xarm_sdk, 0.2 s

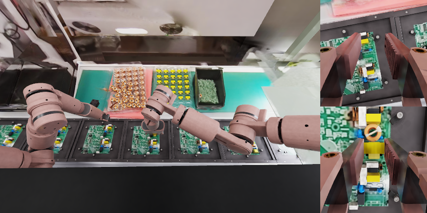R 354 24 50, 26 0 -97, -1 -100 0, 23. L 385 255 155, 34 -6 -94, -21 -98 -1, 28. Base. Head 0 56. Camera 63 -1 711, 57 -1 -82, -1 -100 0
right.set_servo_cartesian([354.1, 24.3, 50.1, -180.0, -14.9, -0.4])
right.set_gripper_position(237)
left.set_servo_cartesian([384.8, 254.6, 155.2, -179.4, -20.0, -12.6])
left.set_gripper_position(290)
base.move(0.0, 0.0, 0.0)
head.move(0.0, 55.9)

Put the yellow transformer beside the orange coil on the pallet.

right.set_servo_cartesian([355.7, 25.3, 45.1, -179.8, -15.0, -0.4])
right.set_gripper_position(131)
left.set_servo_cartesian([384.7, 254.5, 155.2, -179.4, -20.0, -12.6])
left.set_gripper_position(301)
